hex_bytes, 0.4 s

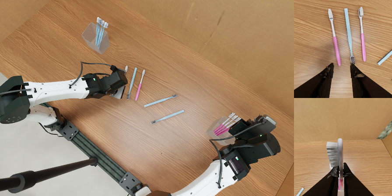R 394 691 88, 55 57 62, 75 -1 -66, 4. L -129 864 277, 23 92 32, 92 -10 -38, 36. Camera 946, 1 97 26, 100 -1 0

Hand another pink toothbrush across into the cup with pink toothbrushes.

60F81993D8018067F4FFF7BA7DD89B91C7CB73BA33
